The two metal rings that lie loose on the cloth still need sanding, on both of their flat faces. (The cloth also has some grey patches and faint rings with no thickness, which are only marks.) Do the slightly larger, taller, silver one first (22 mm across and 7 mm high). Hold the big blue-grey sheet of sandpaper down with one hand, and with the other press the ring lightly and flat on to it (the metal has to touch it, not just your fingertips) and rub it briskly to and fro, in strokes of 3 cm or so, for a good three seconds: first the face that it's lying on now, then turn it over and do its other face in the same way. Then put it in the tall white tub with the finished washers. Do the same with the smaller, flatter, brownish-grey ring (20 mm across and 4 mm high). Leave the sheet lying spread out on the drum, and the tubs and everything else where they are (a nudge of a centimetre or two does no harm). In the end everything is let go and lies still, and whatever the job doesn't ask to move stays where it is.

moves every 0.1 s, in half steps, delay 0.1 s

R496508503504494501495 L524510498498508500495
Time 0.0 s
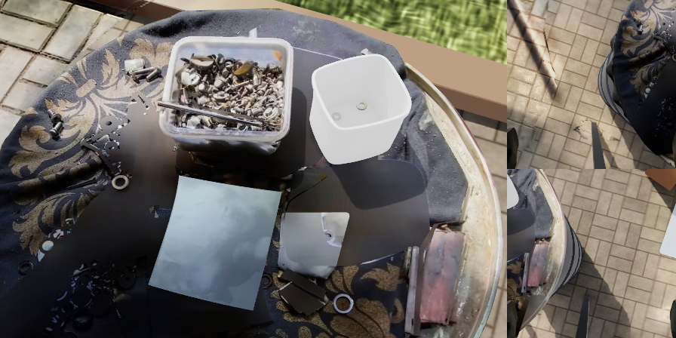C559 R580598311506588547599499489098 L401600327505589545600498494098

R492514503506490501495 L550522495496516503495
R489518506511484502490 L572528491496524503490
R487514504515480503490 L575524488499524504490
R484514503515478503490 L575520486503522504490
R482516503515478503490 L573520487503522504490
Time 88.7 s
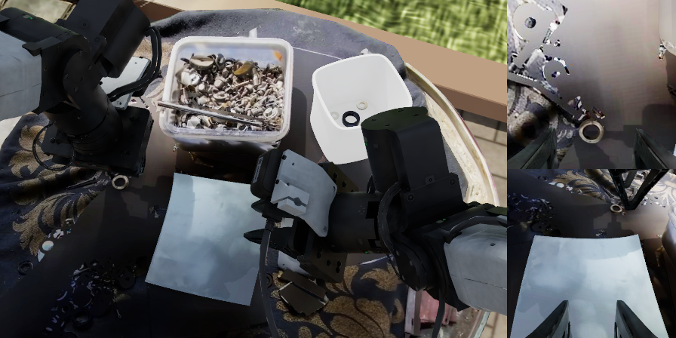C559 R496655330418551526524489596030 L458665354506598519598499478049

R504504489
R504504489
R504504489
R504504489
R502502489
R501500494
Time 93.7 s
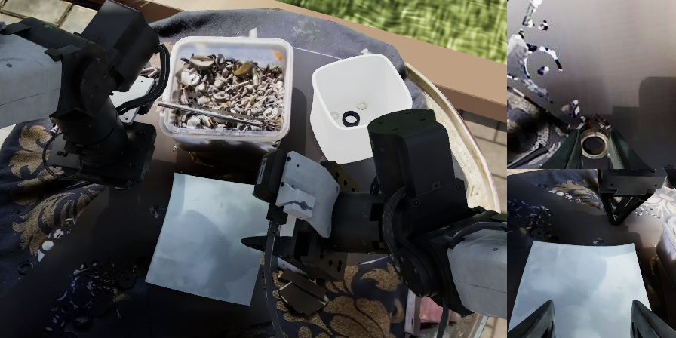C559 R496654330416546528523484596049 L457672352502599512598500478019

R489544496 L494516489494500503495
R489544494493500497500 L497488496502500500505
R489542494493500497500 L502458502509500494500
R489540494493500497500 L503446504511500494500
R487540494491500498500 L520432486509494492500
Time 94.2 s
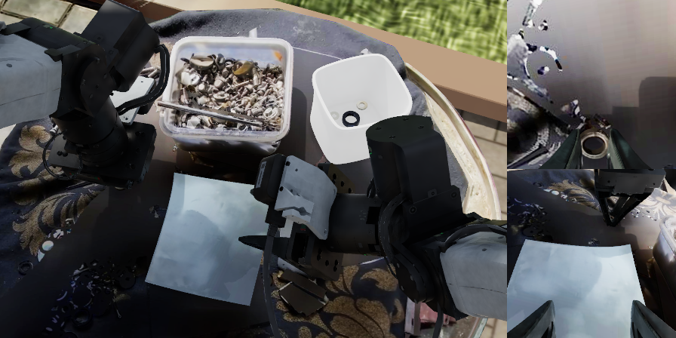C559 R495656332415544530523480595049 L457672352503599512598500478019

R487540494491502498500 L537418469507490493500
R489538494491502496500 L545420465505488493500
R488538492491502496500 L555432466506484491500
R489540494491502496500 L558444461506480491500
R489542494491502496500 L555452457505478493500
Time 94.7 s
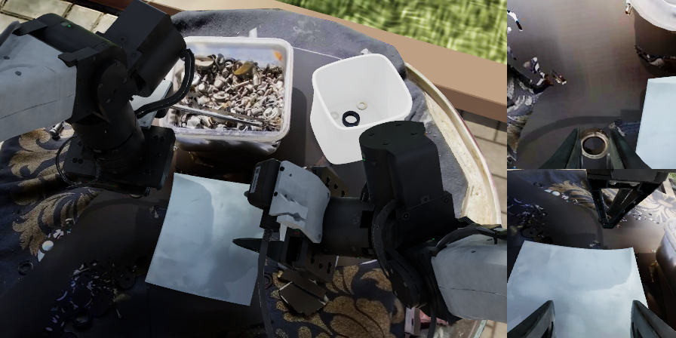C559 R493657332415543530522479595049 L466665344503599510598499482019

R492554491486502492500 L555470455505478493500
R496564489482504491500 L554484460504478491500
R498564490482504491500 L540490464505480493500
R500566488482504491500 L518504474500484498500
R500566488482502491500 L495518483494488503500
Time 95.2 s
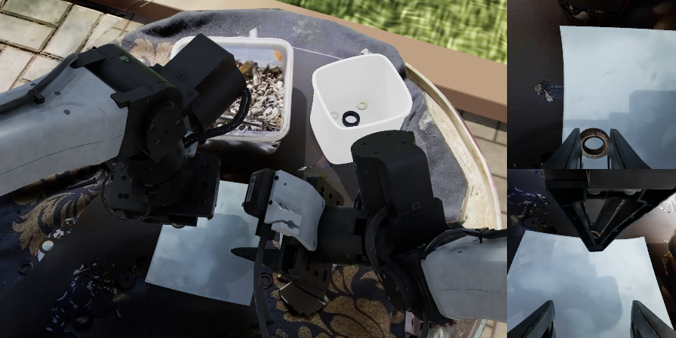C559 R493663331415546528522483596049 L477666335504599510599497489019

R503576483478502490500 L486526490495490505500
R503578481478502490500 L484532489493494507500
R503566483482502491500 L484530489493494507500
R503562483482502491500 L484522489495496507500
R507568480480502491500 L486516490497496505500
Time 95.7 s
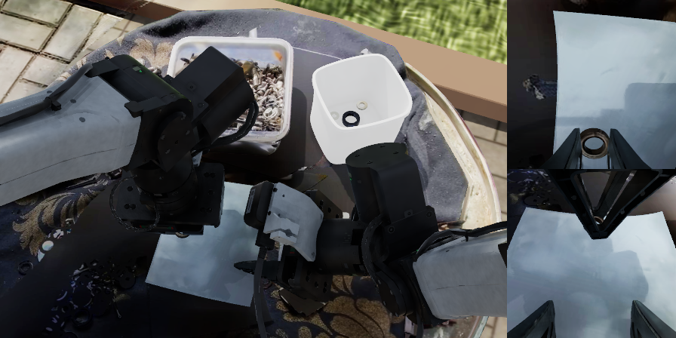C559 R493669330416548525522487597049 L477669334502600507600499492019

R508574478478502490500 L486514490497496505500
R508580476477504488500 L486514490497496505500
R510584476477504486500 L486514492497498505500
R511590472475504484500 L486514492497498505500
R513594469474504482500 L486514492497498505500
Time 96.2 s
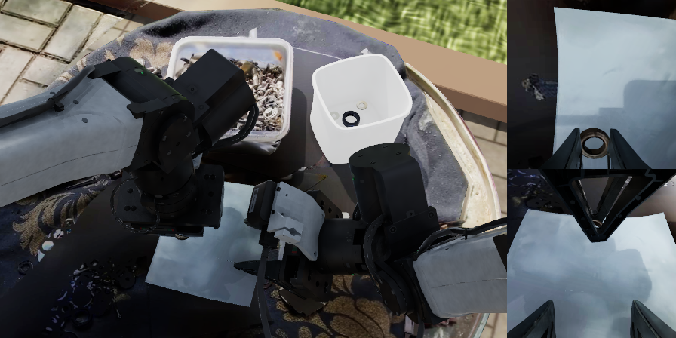C559 R493669330414546524521489597049 L476669334501600507600499493019

R511592472476504482500 L486514492497498505500
R511592472478504480500 L486514492497498505500
R511592472478506480500 L486516490495498505500
R513590471478506480500 L486514490497498505500
R513592471478506480500 L486512492497498505500
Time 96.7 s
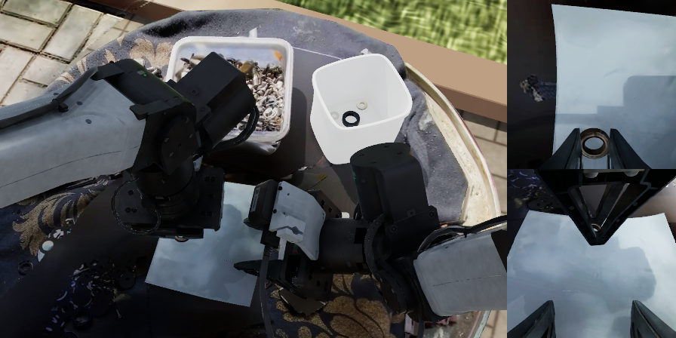C559 R493669330414545523520490597049 L476670334501600506600500493019

R513592471478506478500 L486512492
R513592471478506478500 L486510492
R513590471478506480500 L486510492
R513590471478506480500 L486510492
R513592473478506478500 L486510492
R513592471478506478500 L486510492
R511590472478506480500 L486510492
R513590471478506480500 L488510492
R513592471478506478500 L488510492
R513592471478506478500 L489510494
R513590471478506480500 L489510494
R513590471478506480500 L489508494
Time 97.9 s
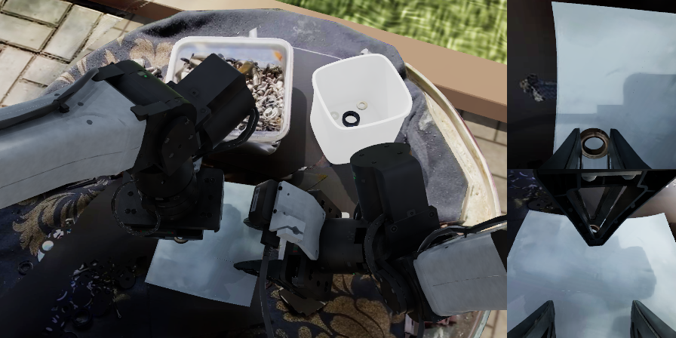C559 R493669330414545523520490597049 L476671334501600506600500493019

R513592471478506478500 L489508494
R513592471478506478500 L489508494
R511590472478506480500 L489508494
R513592471478506478500 L489508494
R513592471478506478500 L489508494
R511590472478506480500 L489508496
R513592471478506478500 L491508496
R513592471478506478500 L491508496
R513590473480506477500 L491508494
R513590473480506477500 L491506494
R513590473480506477500 L491508494
R513592471478506478500 L491506496
R513590473480506477500 L491506496
R513590473480506477500 L491506496
R513590473478506478500 L491506496
R513590473480506477500 L491506496
R513590473480506479500 L491506496
R513590473480506477500 L491506496
R513592471478506478500 L491506496
R513592473480506477500 L496488499502498500500
R513590471480506477500 L498468502507498495500
R513590473480506477500 L500470502516498499500
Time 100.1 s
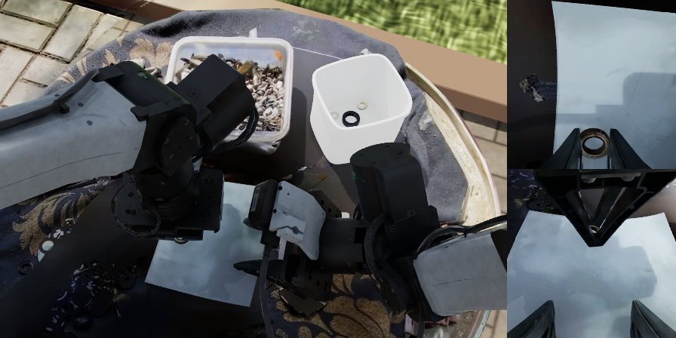C559 R493669330414545523520490597049 L476671334501600506600500493019

R513592473480506477500 L503470504527498501500
R513592471480506477500 L505472507534498506500
R513590473480506477500 L507472507538496507500
R513590473478506478500 L505478507528496507500
R513590473480506477500 L505484505515498503500
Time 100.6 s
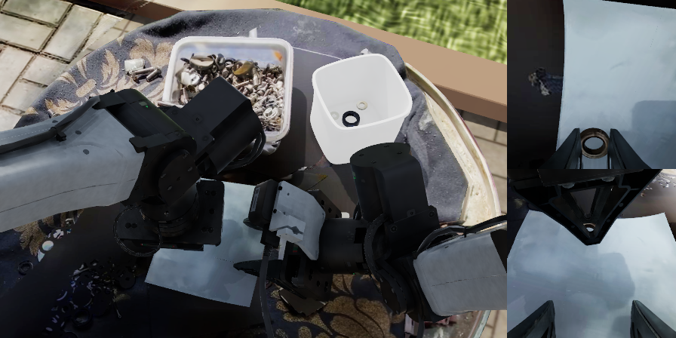C559 R493669330414545523520490597049 L476670333495598521600506495019

R513590473480506477500 L505488505508498501500
R513590473480506477500 L503494506506500501500
R513590473480506477500 L503500504504500501500
R513590473480506477500 L501502504
R513590473480506477500 L501504504502500502500
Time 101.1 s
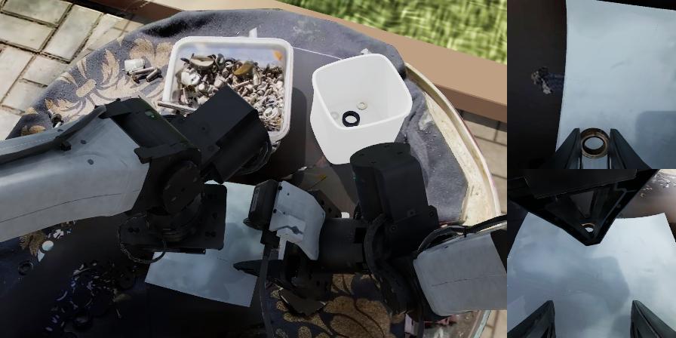C559 R493669330414545523520490597049 L476670333494597522600507495019

R513590473480506477500 L501504504
R513590473480506477500 L501504504
R513590473480506477500 L501504504
R513592473480506477500 L501504504
R513590473480506477500 L501504504
R513590473480506477500 L500504502
R513590473480506477500 L500504502
R513590473480506477500 L500504502
R513590473480506477500 L500504502
R513592473480506477500 L503500504502500500514
R513590473480506477500 L503496504502500500506
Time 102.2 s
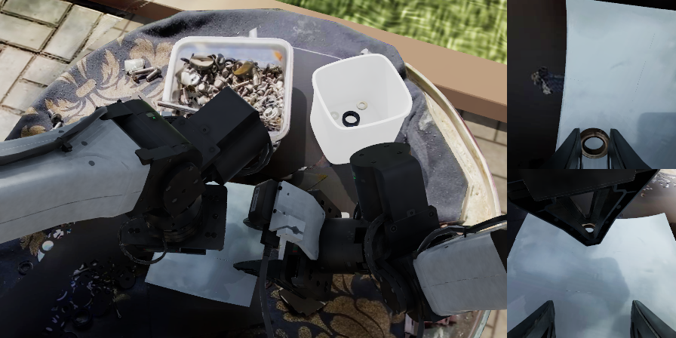C559 R493669330414545522520490597049 L475670333493597523600508495023

R513590473480506477500 L505496503
R513592473480506477500 L508498501
R513592473480506477500 L504498501
R513590473480506477500 L504498501
R513592473480506477500 L504498501
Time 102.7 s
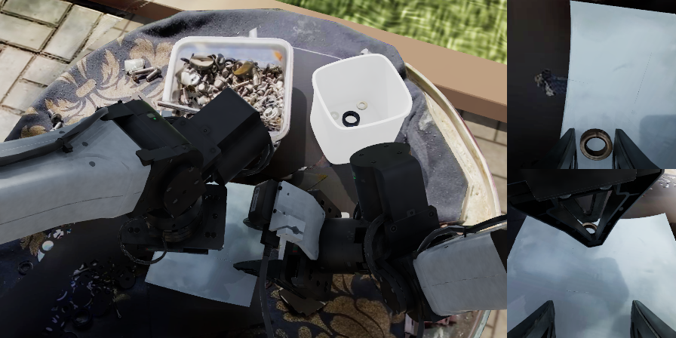C559 R493669330413545522520491598049 L475670334493597524600508495025

R513590473480506477500 L504498501
R513592473480506477500 L504496501
R513592473480506477500 L504498501
R513590473480506477500 L504498501
R513590473480506477500 L504498501
R513590473480506477500 L504498501
R513590473480506477500 L504498501
R513590473480506477500 L504498501
R513592473480506477500 L504498501
R513590473480506477500 L504498501
R513592473480506477500 L504498501
R513590473480506477500 L504498501
R513590473480506477500 L504498501
R513590473480506477500 L506498499
R513590473480506477500 L504498499
R513590473480506477500 L504496501
R513590473480506477500 L502498502
R513590473480506477500 L504498501
R513590473480506477500 L504498499
R513590473480506477500 L504496501
R513590473480506477500 L502496502
R513590473480506477500 L502496502
R513590473480506477500 L502498502
R513590473480506477500 L504498499
R513590473480506477500 L504498499
R513590473480506477500 L502496502
R513590473480508477500
R515590473480508477500 L502496502
R515592473480508477500 L504496499
R515590473480506477500 L504498499
R515590473480506477500
R515590473480506477500
R515590473480506477500
R515590473480506477500
R515590473480508477500 L502498502500500500495
R515590473480506477500 L502498502500500500495
R515590473480508477500 L500498502500500500490
R515590473480508477500 L498496500500500500490
R515590473480508477500 L498496500500500500491
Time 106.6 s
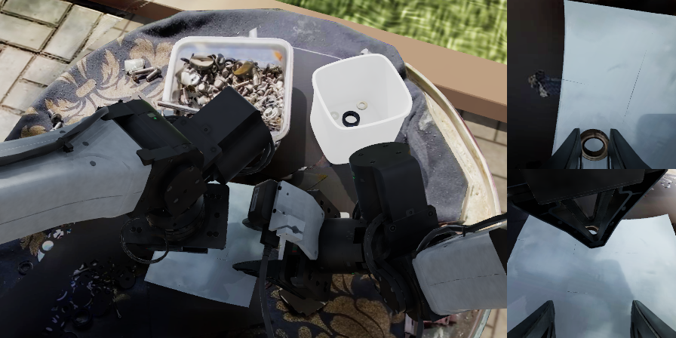C559 R493669330413545522520491598049 L476670334495597524600507495019

R515590473480506477500 L498496500500500502495
R515590473480506477500 L498496500500500502495
R515590473482508477500 L498498500500500502495
R515590473482508477500 L498496500500500500505
R515592473480506477500
R515592473480508477500
R515590473482508477500
R515590473480508477500
R515592473480508477500
R515592473480508477500
R515592473480508477500 L500484502504500499500
R515590473480508477500 L505470503505500495500
R515590473480508477500 L505470505501510496500
R515590473482506477500 L505472505499522494500
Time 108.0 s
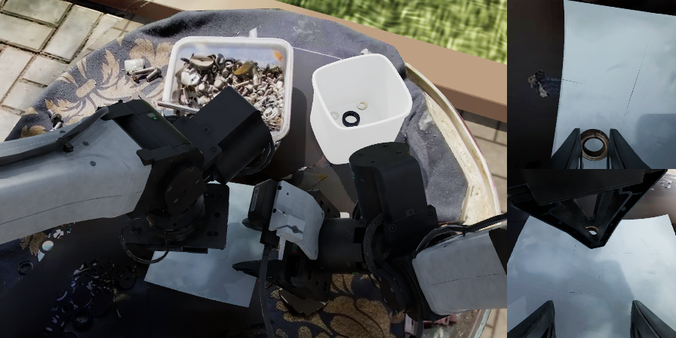C559 R493669330413545522520491598049 L476670334495597524600507495019

R515592473480506477500 L507472505495532495500
R515592473480508477500 L507472505493538495500
R515590473482508477500 L507472507493540495500
R515592473480506477500 L508472509493540495500
R515592473480508477500 L506480511495530495500
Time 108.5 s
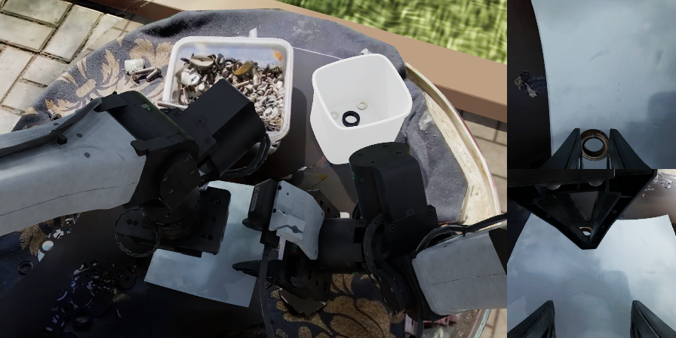C559 R493669330413545522520491598049 L477670332499599516597505475019

R515590473482508477500 L504488511497520496500
R515592473480508477500 L502494510500510498500
R515592473480506477500 L499500508500506500500
R515592473480508477500 L498504509500504502500
R515590473482506477500 L498504509
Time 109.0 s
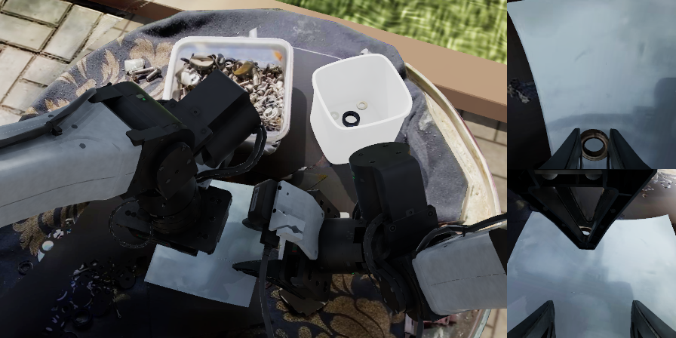C559 R493669330413545522520491598049 L477670332502599513595503468019

R515592473480508477500 L496502509
R515590473482506477500 L496500509
R515592473480506477500 L496500509
R515590473482508477500 L496500509
R515590473482508477500 L496500509
R515592473480508477500 L496500509
R515592473480508477500 L496500509
R515592473480508477500 L496500509
R515592473480506477500 L495500507
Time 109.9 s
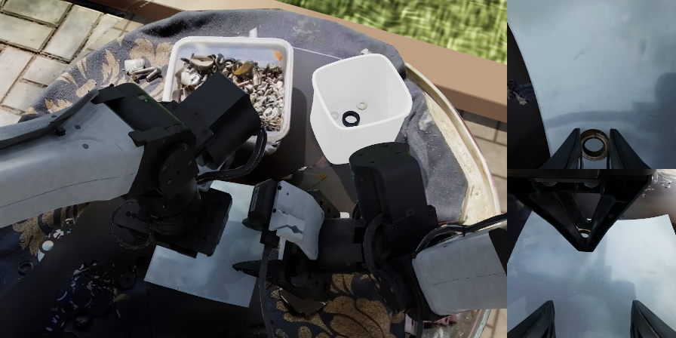C559 R493669330413545522520491598049 L477670332501599513594503466019

R515592473480506477500 L497500507
R515590473482506477500 L497500507
R515590473482508477500 L497500507
R515590473482508477500 L497500507
R515592473480506477500 L497500507
R515592473480508477500 L499500504
R515590473482506477500
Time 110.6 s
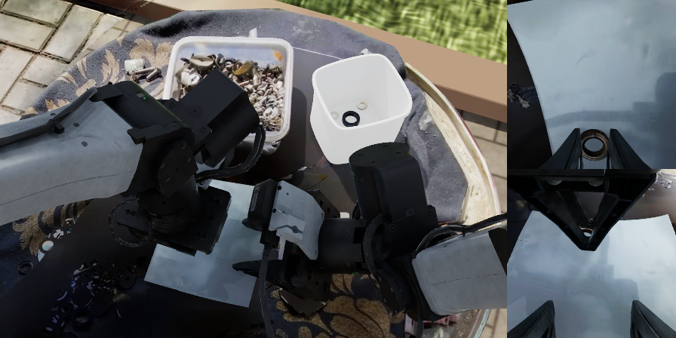C559 R493669330413545522520491598049 L477670333501599513594503466019

R515590473480508477500
R515590473482508477500
R515590473482506477500
R515592473480508477500 L519500482500508502500
R515590473482508477500 L541500460500516502500
R515590473482506477500 L547500455500518502500
R515592473480508477500 L520500476498508500500
R515590473482508477500 L485502509496494499500
R515592473482508477500 L457502532496484499500
R515592473480508477500 L438502548496476499500
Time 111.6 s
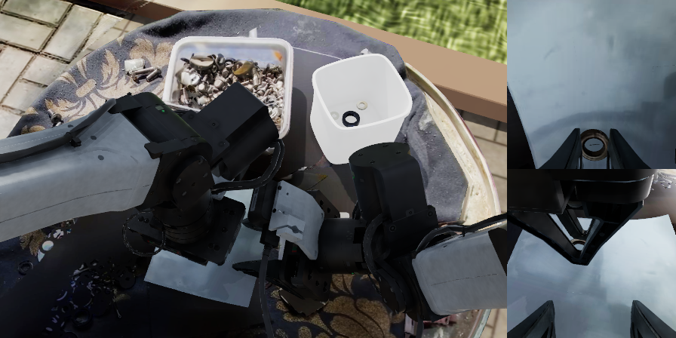C559 R493669330413545522520491598049 L478670332501599514594505465019

R517592472479508475500 L430502549496476501500
R517592472480508477500 L474504513498492502500
R517590472480508477500 L501504492503504508500
R517592472479508475500 L519504470506512511500
R517592472479508475500 L538504452506520511500
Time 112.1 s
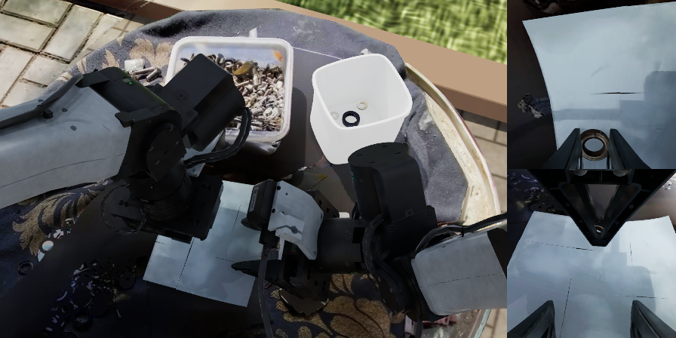C559 R493669330413545522520491598049 L476670335504599512595500469019

R517592472480508477500 L554504437503524508500
R517592472480508477500 L526506465499512504500
R517592472479508475500 L485508505498496500500
R517592472479508475500 L451508533498482500500
R517590472480508477500 L432506549498476500500
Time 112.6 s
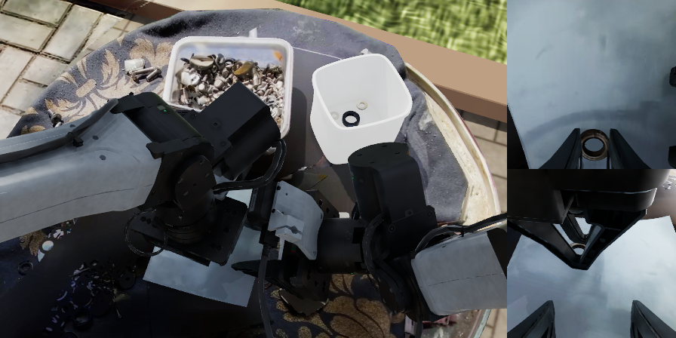C559 R493669330413545522520491598049 L480670331503599513593502464019

R517590472480508477500 L417504556499472504500
R517592472479508475500 L457502518499488506500
R517592472479508475500 L497500482502504510500
R517592472480508477500 L518500464504514513500
R517592472480508477500 L539500446506520511500
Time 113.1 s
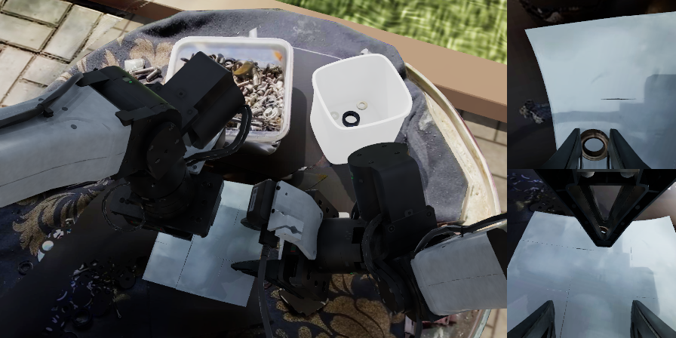C559 R493669330413544522520491598049 L476670336504599513595501469019

R517592472479508475500 L555502431501524508500
R517592472479508475500 L523502461498512502500
R517592472480508477500 L479506506498494502500
R517590472480508477500 L442508537496480503500
R517592472479508475500 L425508548496476503500
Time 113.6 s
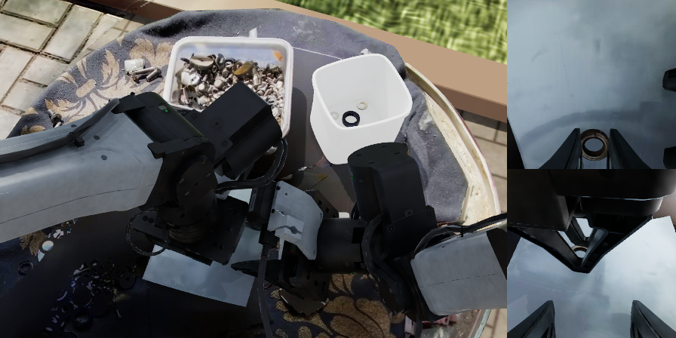C559 R493669330413545522520491598049 L480670332502599514593503464019

R517592472479508475500 L418506552499474504500
R517592472480508477500 L462506513499490504500
R519592472480508477500 L499504482502504510500
R519592472479508475500 L518504462504514511500
R519592472479508475500 L537504445504520511500
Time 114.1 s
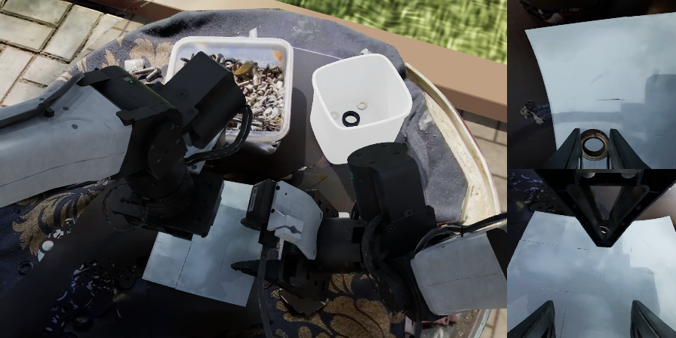C559 R492669330413545522520491598049 L476670336503599513595501469019

R519592472480508477500 L552506429501524508500
R519592472480508477500 L521506460497512505500
R519592472479508475500 L476510502496494503500
R519592472479508475500 L441508533496482503500
R519592472480508477500 L423508547496476503500
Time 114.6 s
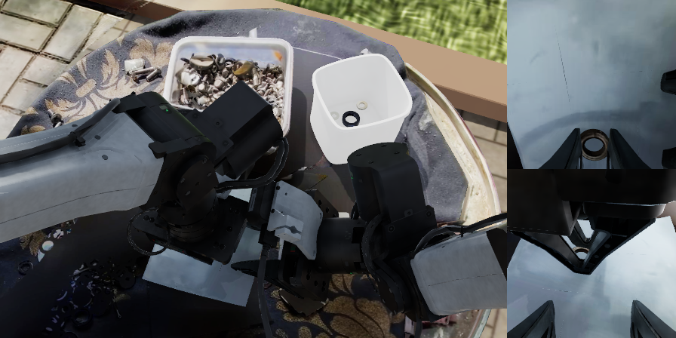C559 R492669330413545522520491598049 L481670332503599514593502464019

R519592472480508477500 L414506552499474504500
R519592472479508475500 L452504517499488508500
R519592472479508475500 L498504478500504510500
R519592472480508477500 L519504460504514513500
R519592472480508477500 L539504444504520511500
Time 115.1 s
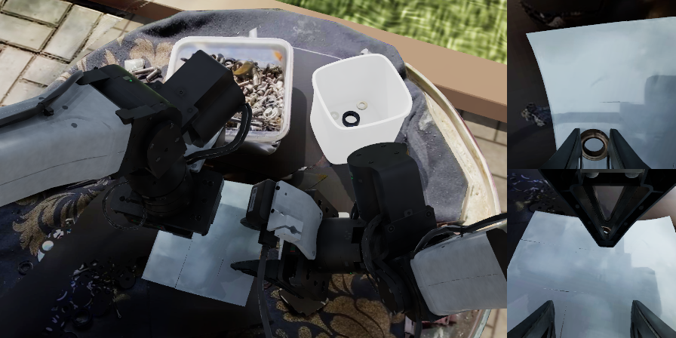C559 R492669330413544522520491598049 L476670336503599514595501469019

R519592472479508475500 L554508427501526508500
R519592472479508475500 L519512462497510505500
R519592472480508477500 L474512503496494503500
R519592472480508477500 L439512532496482503500
R519592472479508475500 L421510545496476503500
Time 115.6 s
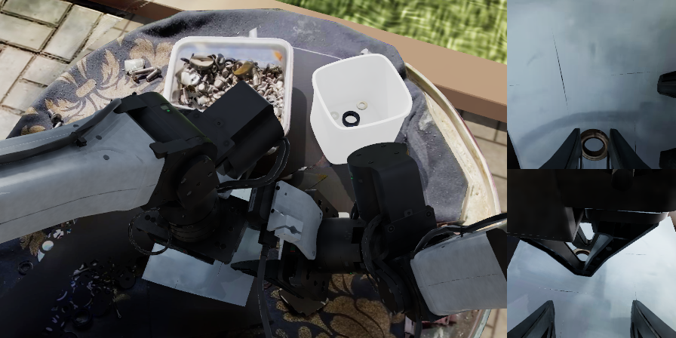C559 R492669330413544522520491598049 L481670332504599514593502464019

R519592472479508475500 L408510551497472507500
R519592472480508477500 L448508514498488509500
R519592472480508477500 L497506474500506510500
R519592472479508475500 L518506454503514514500
R519592472479508475500 L536506439502522512500
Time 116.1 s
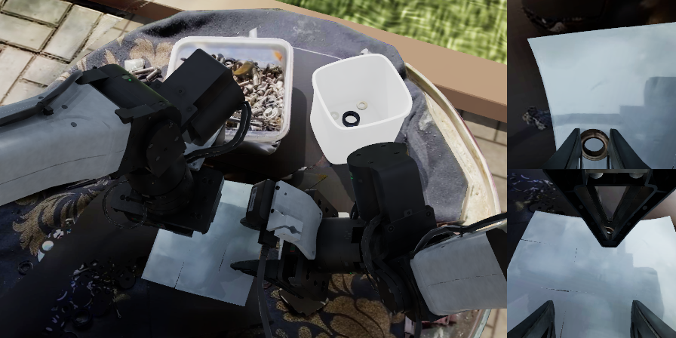C559 R492669330413544522520490598049 L477670337504599514595501470019

R519592472480508477500 L553506423499526508500
R519592472480508477500 L518510456497512505500
R519592472479508475500 L474514501495494505500
R519592472479508475500 L436516530495482505500
R519592472480508477500 L422516543495476505500
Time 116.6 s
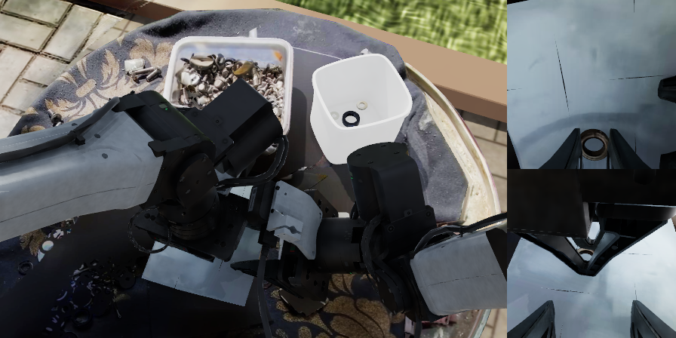C559 R492669330413545522520491598049 L481670333504599514593502464019

R519590472480508477500 L411514547495474507500
R519592472480508477500 L446512516498488509500
R519592472480508477500 L492512477498504511500
R519592472479508475500 L518510452503516514500
R519592472479508475500 L535512437503522514500
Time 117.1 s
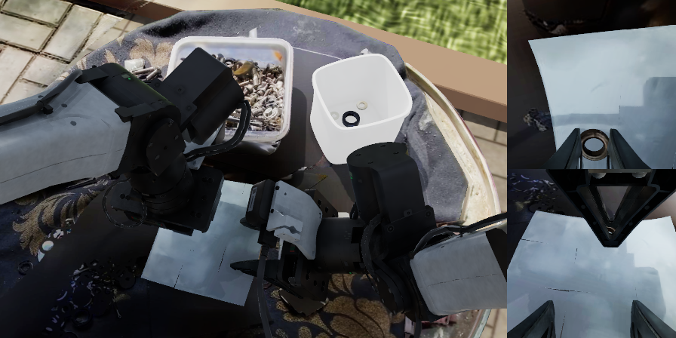C559 R492669330413544522520490598049 L477670337504599514595501470019

R519592472480508477500 L532512439498518509500
R519592472480508477500 L518514452495512505500
R519592472479508475500 L499518470495504505500
R519592472479508475500 L493518475495502505500
R519592472480508477500 L500500500500500500500
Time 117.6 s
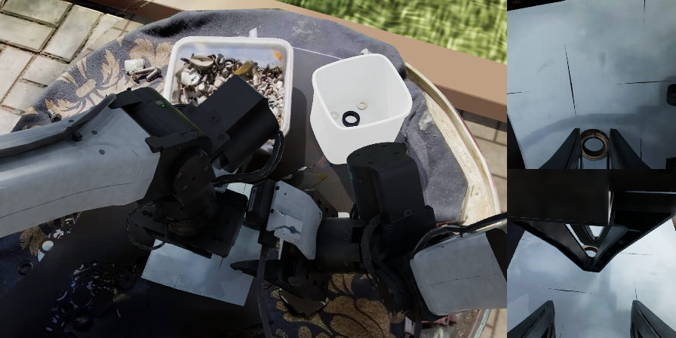C559 R492669330413544522520490598049 L482670332503599516593503463019

R519592472480508477500
R519592472479508475500
R519592472479508475500
R519592472480508477500
R519592472480508477500
R519592472479508475500
R519592472479508475500
R519592472480508477500
R519592472480508477500
R519592472479508475500
R519592472479508475500
R519592472480508477500 L484500499496498503500
R519592472480508477500 L467502500495494505500
R519592472479508475500 L447502520494486503500
R519592472479508475500 L426502540494478503500
R519592472480508477500 L406502554497472505500
R519590472480508477500 L443502525499486508500
R519592472480508477500 L492500481499504508500
R519592472477508476500 L517500460504514511500
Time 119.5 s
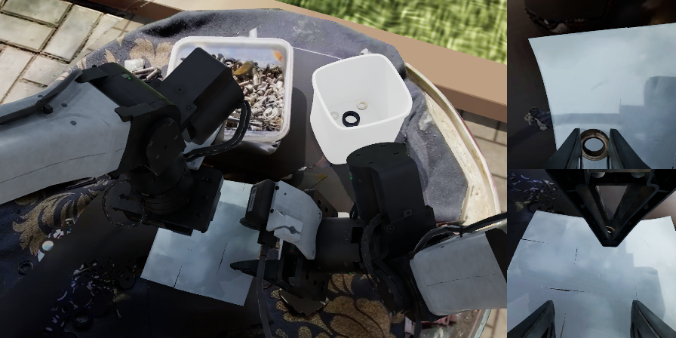C559 R492669330413544522520490598049 L476670337505599513596499471019

R519592472477508476500 L535500445502520510500
R519592472480508477500 L552502428499524506500
R519592472480508477500 L514504467498508502500
R519592472479508475500 L470508512498492502500
R519592472479508475500 L431512543496478503500
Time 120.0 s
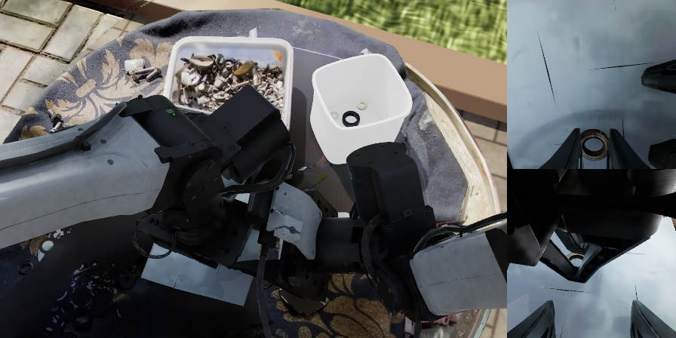C559 R492669330413544522520490598049 L483670330503599515592503461019

R519592472480508477500 L416514554496474503500
R519592472480508477500 L418516550496474503500
R521592472477508476500 L467518506496492503500
R519592472479508475500 L495518483499504508500
R519592472480508477500 L516516463502512510500
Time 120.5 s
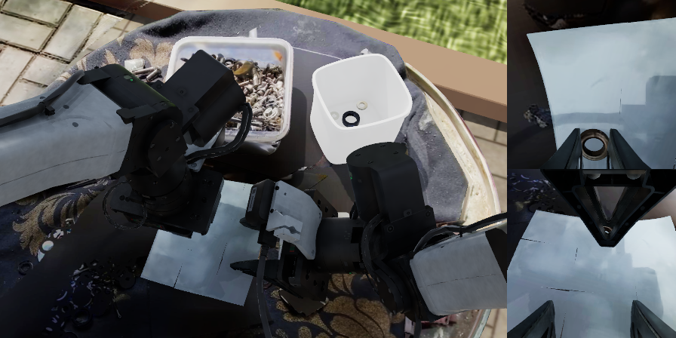C559 R492669330413544522520490598049 L476670337504599512596500470019

R519592472480508477500 L533516447502520510500
R519592472479508475500 L529516450499516506500
R519592472477508476500 L517520458494510503500
R519592472480508477500 L500522476494504501500
R519592472480508477500 L494522481492502501500
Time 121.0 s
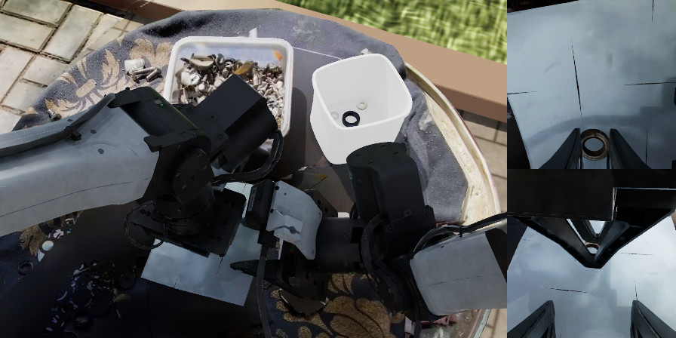C559 R492669330413544522520490598049 L481670333502599516593504463019

R519592472479508475500 L500500500500500500500
R519592472479508475500
R519592472480508477500
R519592472480508477500
R519592472479508475500
R519592472479508475500
R519592472480508477500
R519592472480508477500
R519592472480508477500
R519592472479508475500
R519592472479508475500
R519592472480508477500
R516550485491508481500 L505472503505500495507
R509508496501508486500 L510442508510500488500
R509480502508508488500 L507434507517506483500
R504454509515508495500 L505426505524514477500
